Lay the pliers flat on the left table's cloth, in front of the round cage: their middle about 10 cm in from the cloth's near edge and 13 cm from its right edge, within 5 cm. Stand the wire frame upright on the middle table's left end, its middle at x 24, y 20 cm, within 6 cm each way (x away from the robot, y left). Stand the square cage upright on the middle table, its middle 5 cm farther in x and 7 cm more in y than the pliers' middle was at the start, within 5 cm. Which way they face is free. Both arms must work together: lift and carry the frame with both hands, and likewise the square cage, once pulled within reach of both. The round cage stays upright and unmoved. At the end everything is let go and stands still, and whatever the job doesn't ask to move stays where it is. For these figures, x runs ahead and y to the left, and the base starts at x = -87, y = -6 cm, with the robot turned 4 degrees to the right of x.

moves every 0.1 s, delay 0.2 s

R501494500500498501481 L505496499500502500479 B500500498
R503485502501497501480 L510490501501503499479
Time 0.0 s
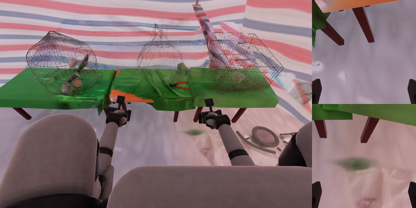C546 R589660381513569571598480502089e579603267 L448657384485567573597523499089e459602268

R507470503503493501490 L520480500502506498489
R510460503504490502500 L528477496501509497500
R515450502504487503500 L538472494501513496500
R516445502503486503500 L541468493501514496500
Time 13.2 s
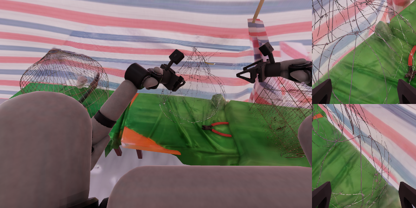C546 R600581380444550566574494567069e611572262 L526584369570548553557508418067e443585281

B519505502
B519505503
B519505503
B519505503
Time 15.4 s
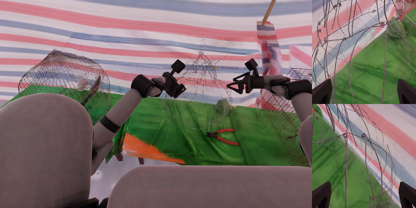C546 R596607391442550564572494569069e607582271 L530601379569547554557510419067e447592285

R489507514 L513509510
R489506513 L513508510
R492507509 L510503508
R494505506 L507500507
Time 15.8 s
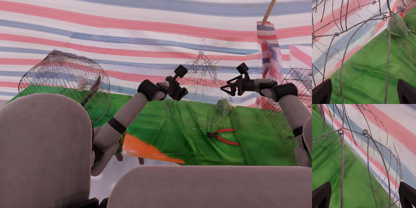C546 R592611395442550564572494569069e604583275 L535608381569548554557508419067e451593286

R498503504500500499494 L504499504501499500494
R498502502500499499494 L502500502500499500494
R499501501500500500488 L501500501500500500488
R499502500500500500488 L501500500500500500488
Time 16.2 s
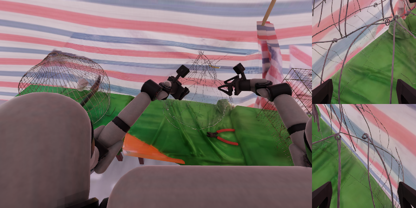C546 R591612397442550564572494569065e603583277 L536608383569547554558508419063e453593288

R498502500500500500488 L501500500500500500488
R498501500500500500488 L501500501500500500488
R498501500500500500488 L501500500500500500488
R499501500500500500488 L501500500500500500488
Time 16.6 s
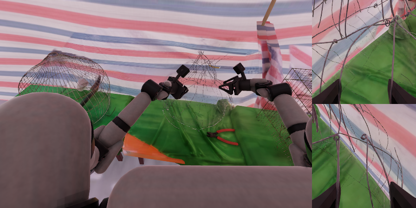C546 R591612397442550564572494569049e603583277 L536608383569547554558508419047e453593288

R499501500500500500488 L501500500500500500488
R498500500500500500494 L501500500500500500494
R499500500500500500494 L501500500500500500494
R500495500500500500494 L501494499500500500494
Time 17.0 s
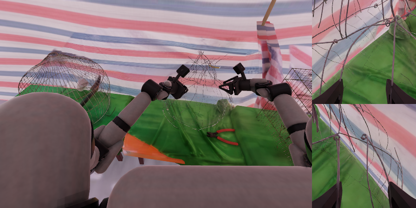C546 R591612397442550565572494569047e603583277 L536608383569547555558509419044e453593288

R500489500500500500504 L501489499500500500504
R500477500 L500476500
R500466500 L500465501
R500465501 L502465501
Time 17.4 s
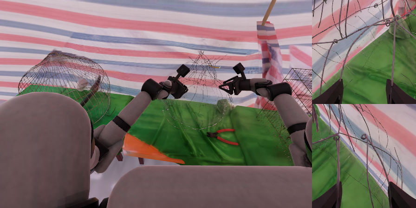C546 R591612397443551564572494569047e603583277 L536607383569549554558508419044e453592288

R500471502 L503473501
R500486500 L501486500
R500493500 L500492500
R500494500 L501494500
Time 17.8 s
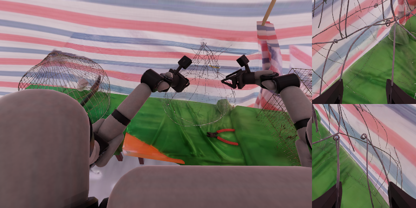C546 R591603397443551565573494569047e605580277 L536598383568548555558509419044e453590291

R500494500 L501494500
R500494500 L501494500
R500494500 L501494500
R500495500 L501495500
R499496500 L501496500
R499497499 L501498499
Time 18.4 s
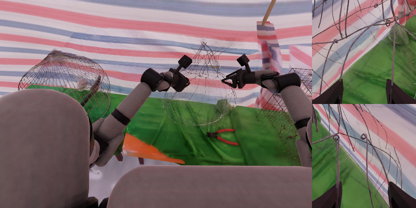C546 R591602397443551565572494569047e605580277 L536597383568548555558509419044e453590291

R499498499
hold
hold
hold
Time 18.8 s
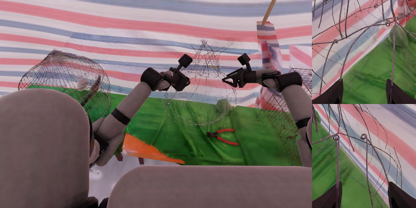C546 R591601397443550565572493569047e605580277 L537596383569548555558509419044e453590291

R495501500 L495500501
R490500502 L490501502
R479500504 L479501504
R469502506 L470502506
R464501507 L464502508
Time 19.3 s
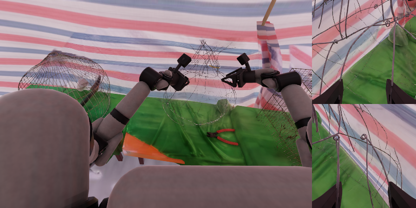C546 R589601397443551565573494569047e605580277 L535596384569548554558508419044e452589291

R463500507 L463502508501501501500
R466501506500501499500 L465501508
R465501507 L465503507
R464501507 L464503507
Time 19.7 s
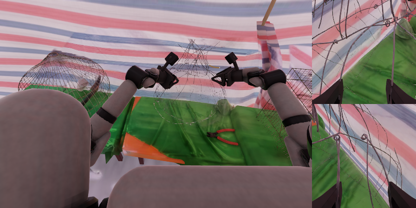C546 R574601400443550565573494568047e601583280 L520595387569548554557509418044e443587288

R463501507 L463503508
R463501507 L463504508500501500500
R462500508500501500500 L462504508
R462500508 L462504507
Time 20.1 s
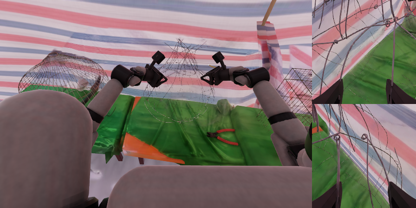C546 R562601402443551565573494568047e597584283 L508596389570548553557509418044e437585286

R463499508 L463504507
R463500508501501499500 L463504507
R463502507 L463504507500501501500
R462502507 L462504507
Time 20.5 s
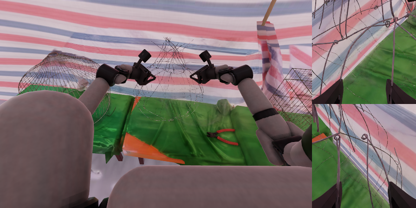C546 R548601405444551566574494567047e590585288 L493595393570547553556509418044e432582283

R462501507500501500500 L462504507
R463499508 L463504507
R464501508 L463506507
R463502508 L464505508500501501500
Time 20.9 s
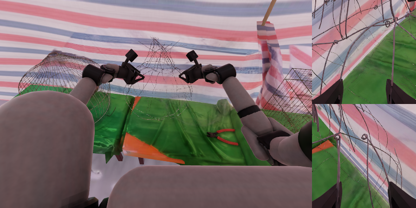C546 R534602407445551566574495567047e583586292 L479597395571548552555509417044e429580282

R472501506 L473506505
R478504505501501500500 L478509504
R482508505 L481511504
R484507503 L486510502
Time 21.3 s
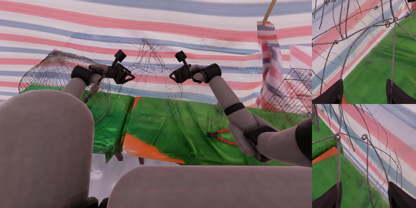C546 R522604409445551566575495566047e575587296 L467598398572547551555508417044e427577282

R492509502 L492512501
R497511502 L495513501
R496512501 L497515500
R498510501 L498513499
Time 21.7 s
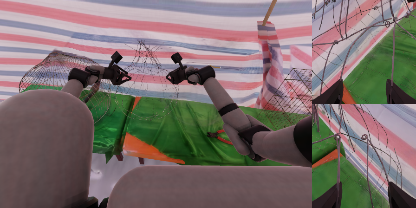C546 R518607410445550566575495566047e572587297 L463601399572547552554509416044e427577283

R498510500 L498512499
R498509500 L498512499
R498510500 L498513499
R498510500 L498513499
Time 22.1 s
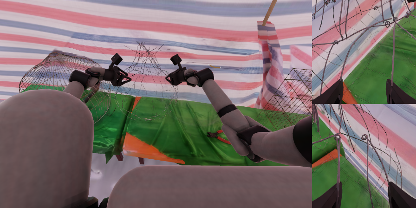C546 R517609410445550567575495566047e571588296 L462603399571547552554510417044e428578283

R498509500 L499512499
R498508500 L499511499
R498506500 L498508499
R498504500 L498507499
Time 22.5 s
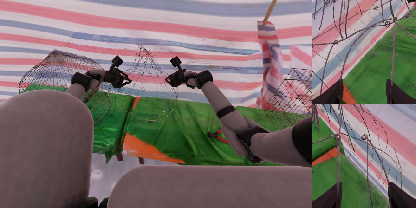C546 R517612410445550567575495566047e571588296 L462606399571547552554509416044e429579283

R498503500 L498506499
R498502500 L498505499
R498502500 L498505499
R499502500 L498505499
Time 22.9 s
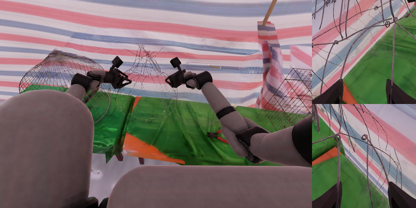C546 R517612410445550567575494566047e571588296 L462607399571547552554509417044e429579283

L499504499
L499503499
L500503499
L500503499
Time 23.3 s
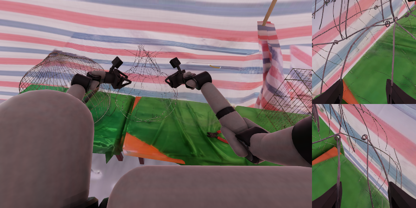C546 R517613410445550567575494566047e571588296 L462607399571548552554510417044e429579283

L500503499
L500503499
L500502499
R500500500500500500522 L500502499499500500523
R500500500500500500522 L500502499499500500523
R501500500500501499514 L499501500500500500516
R505500501 L497496502
R504499501 L499495502
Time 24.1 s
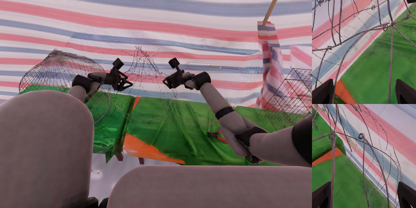C546 R516613410445550567574494567067e570589296 L462609398571548551554509416065e429579283

R503499501 L500496502
R503500501 L499497501
R503498498 L497496499
R505495496 L495496497
R509491490 L489492493
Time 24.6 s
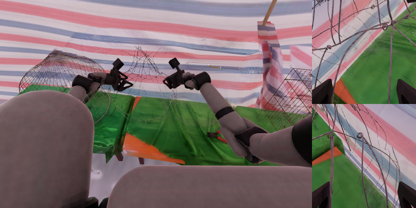C546 R516613410445550567575494566067e571589296 L462609398571548551554509416066e429579282

R512489486 L484490489
R521487483499499499500 L484489483498500500500
R528486481499498498500 L487488478497501500500
R521490488 L492494484
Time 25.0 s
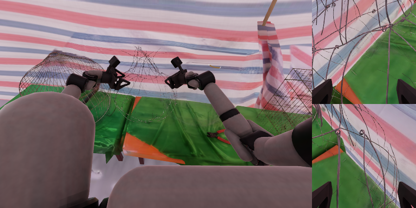C546 R520609405446551567575493566067e576590293 L458603395571547552554510416066e425578279

R521493490499497496494 L499495483496501501500
R524492487498495495494 L506490477495502500500
R530489487499495494488 L508487475496502500500
R534487490500495493492 L507487476496502501500
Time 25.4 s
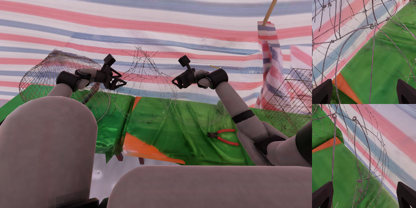C546 R529606400445554564572491569063e583589289 L457600389572549549552508415066e421577275

R533487489499493492500 L513490473495502502500
R535486490499493492500 L515489473495503502500
R525488494500496495500 L509493482496502501500
R523489493500496495500 L511496484496502501500
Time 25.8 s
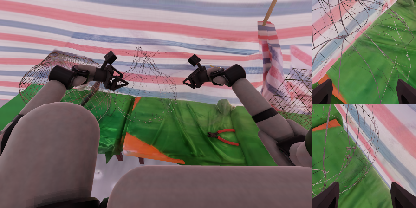C546 R542603396446560559565486574053e594583286 L463593379574552543548505413066e417574269

R525488489499493494500 L518497481496504502500
R534486489499493492500 L524494478497505502500
R525486494500496494500 L514495486498503502500
R521488493500495495500 L517500488498504502500
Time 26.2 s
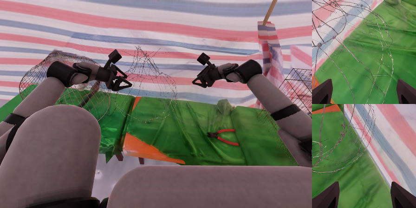C546 R553600392448566554559482579053e603576283 L469590372575555537544502410066e415572267

R525488490499493494500 L523503487497505503500
R535486489499494492500 L532502484497507503500
R524489492500496495500 L519497492500505503500
R522489492500495495500 L519496494501505503500
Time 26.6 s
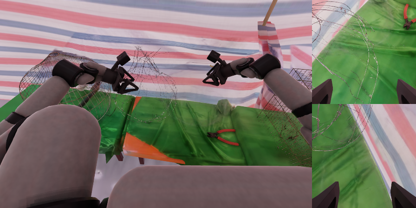C546 R566595389451572549551477583053e610568280 L480590365576558528536499407066e415571268

R525489489499493494500 L526500490500506503500
R534488488499494492500 L534500487499508503500
R524492492499496495500 L521497493500505503500
R523494491498495495500 L521496494500505503500
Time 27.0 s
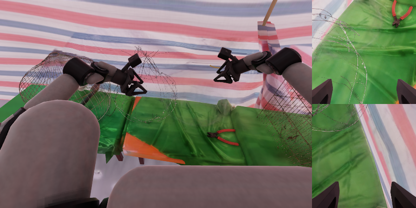C546 R576590386454576546542472587053e615561276 L490591361576562521527500404066e416570271

R529493489498494494500 L526499491500506503500
R537489489498495492500 L534500486499508503500e505490515
R525492492499497495500 L521498492500505502500e502488511
R524493491499496495500 L518499497501503503500
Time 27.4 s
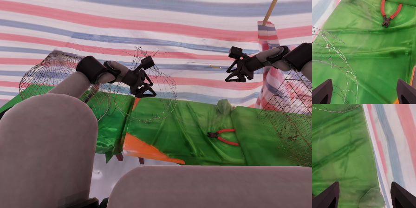C546 R585588383457580542534471589053e618555273 L499592357575564515519500402066e417569275

R529493489498494494500 L522505496501503504500
R536490488497494492500 L530509491499505504500
R525491492499496494500 L519504496500503502500
R524492492499496495500 L517506500501501502494
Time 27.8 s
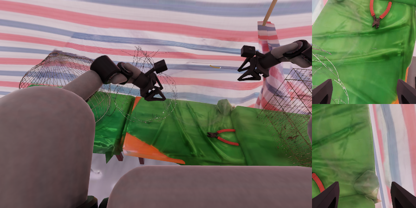C546 R598584379462584537524470592053e621548269 L510595353573568508511499401066e420567280

R529492489498495494500 L520516498500500504494e511499512
R536490488498495492500 L527521494499501505491e514500515
R524491492499496495500 L517511499500501503495
R524492492498496495500 L515511502501500503500
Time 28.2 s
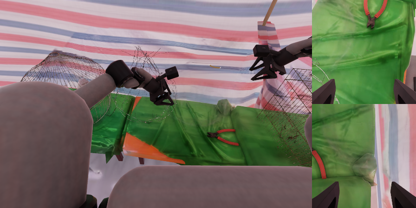C546 R608581376466587535516469594053e622544267 L518600351571570506509499400059e424568284

R529492489498494494500 L519518501501500504500
R536488489499494492500 L526525495499501505500
R526489493499497494500 L517515498500500503500
R521492493499497495500 L516513501501499503500
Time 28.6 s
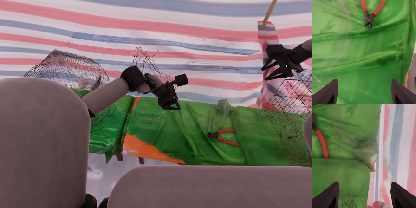C546 R618578372471591530507470595053e622541266 L525607350567574505508500400055e430570288

R522490493500495495500e499489500 L519520501501499505500
R528490491499495494500e499488501 L527526496499501505500
R517491494499497496500 L517513498
R509491498500498497500 L515511501501500503500
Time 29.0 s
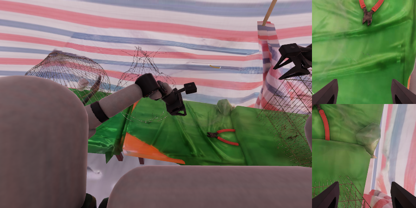C546 R628576369476593528499471596053e622538266 L533615349563577504507500400055e436573292

R507496497 L519519501501499505500
R509497496499498498500 L527526496500500505500
R506497498 L518514497
R502497500e499491500 L516514499500500503500
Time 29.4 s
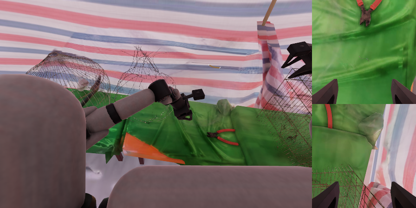C546 R633574367480594527496472596053e622536266 L541623348559581504506501400055e444576295

R499498500e499489499 L518522499500500505500
R500496501 L525527495499500505500
R501493501 L518513496
R500495500 L517514498500500503500
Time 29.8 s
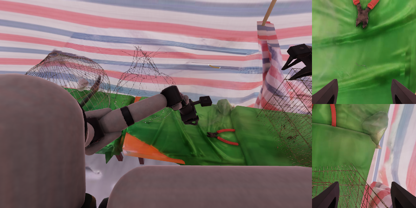C546 R634574367480595525495473596053e621535267 L550632347554584503505501400055e453579298

R500499500 L519523498500500505500
L524526494499500505500
Re499493499 L519514496
Re499492499 L514511497500500502500
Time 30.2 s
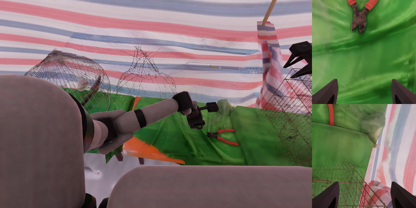C546 R634573367480594526495472596053e621534267 L558640346550587503504501400055e462581299

R500498500 L512513498
R501496501 L512515496500500503500
L511511497
L509507498
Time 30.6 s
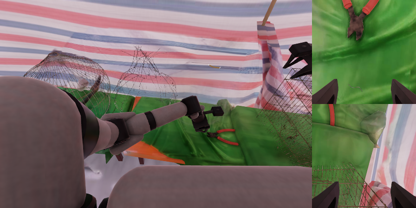C546 R634573367480594526495472596053e621533267 L562645345547588503505501400055e469582300

L507506499500500501500
R500502499 L506507498
L506506498
L506506498500500501500
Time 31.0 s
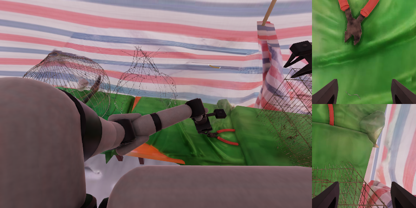C546 R634573367480595526494472596053e621532267 L565647345546589503504501400055e473583300

L505507498
L504504498
Re499494500 L502502499
Re499494500
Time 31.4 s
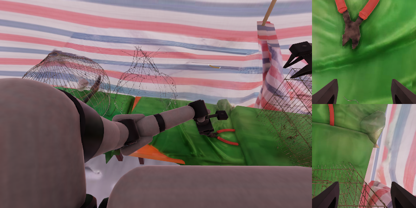C546 R634573367480594526494472596053e621532267 L567649345545589502504501400055e475583300

R500497501
R500496502
hold
hold
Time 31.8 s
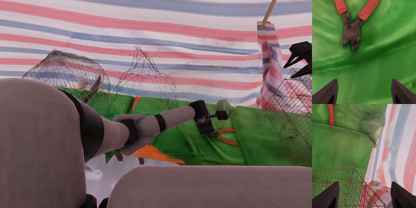C546 R634573367480594526494472596053e621531267 L567649345545589503504501400055e476583300

hold
B505498496
B510496491
B514494488
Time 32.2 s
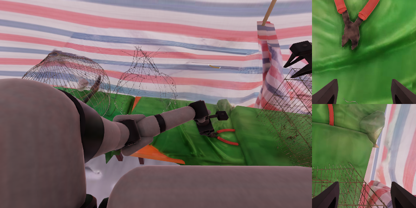C546 R634573367480594526495472596053e621531267 L567649345545589503504501400055e476583300

B516492487
B517491486
B517490485
B517490486
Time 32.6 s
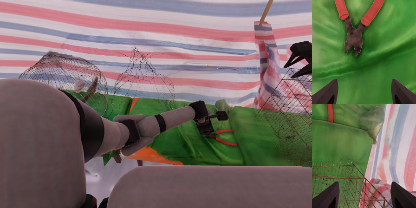C545 R637569360481594527497472596053e622527260 L570645339545589502502501400055e477579296

B517491486
B517491486
B517491486
B517491486
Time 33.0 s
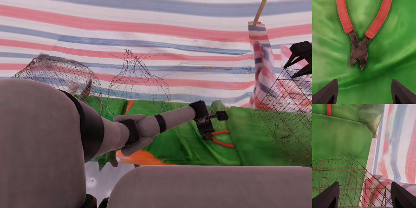C546 R636574362480594526496472596053e621532262 L569650341545589502503501400055e477584297

B517491486
B517491486
B512493490
B508495494
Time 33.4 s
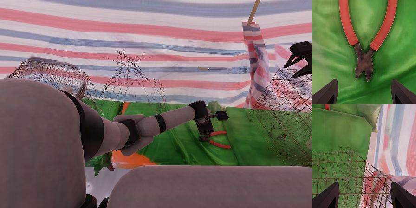C546 R638568364480594526495472596053e623525264 L570644343545589502503501400055e479578298

B504497498
hold
hold
hold
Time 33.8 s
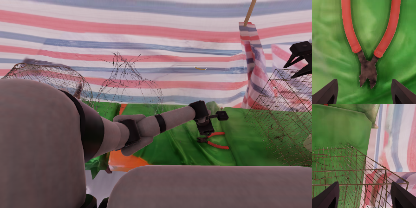C546 R637570363480594526495472596053e623528263 L570646341545589502504501400055e478581296

L500504499
L500509499
L499521497499501501500
L500529495
L500532493
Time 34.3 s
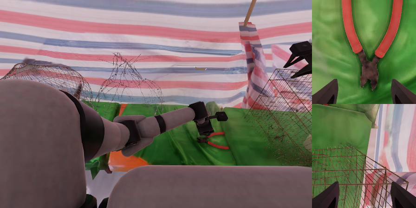C546 R637570363480594526495472596053e623528263 L569649341545589503504501400055e479581296

L501531493
L501526495499501500500
L501521497
L502515499
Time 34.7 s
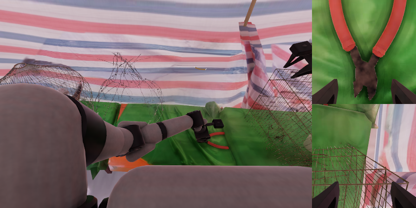C546 R637570363480594526495472596053e623528263 L569662339544590502502501400055e482584294

L503512499
L502508501
L502505500
L501501500499499499460
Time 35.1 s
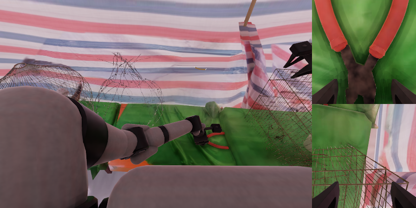C546 R637570363480594526495472596053e623528263 L569668338543590501501500400055e484585293

L501500500499499499460
L500500500499499499460
L501500500499500500470
L501499500500500500470
